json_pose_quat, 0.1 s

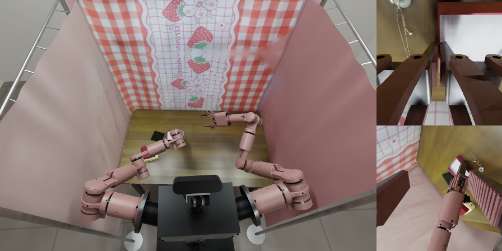R 542 -91 209, 36 72 -59, -65 -26 -71, 64. L 551 82 26, 46 -2 -89, 4 100 0, 2. Camera -191 27 1330, 53 -1 -85, -5 -100 -1
{"right": {"position": [0.542, -0.091, 0.209], "rotation": [0.450, -0.794, 0.409, 0.006], "gripper": 0.064}, "left": {"position": [0.551, 0.082, 0.026], "rotation": [0.234, 0.021, 0.972, -0.005], "gripper": 0.002}}

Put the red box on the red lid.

{"right": {"position": [0.541, -0.089, 0.209], "rotation": [0.450, -0.795, 0.407, 0.004], "gripper": 0.065}, "left": {"rotation": [0.234, 0.021, 0.972, -0.006], "gripper": 0.000}}
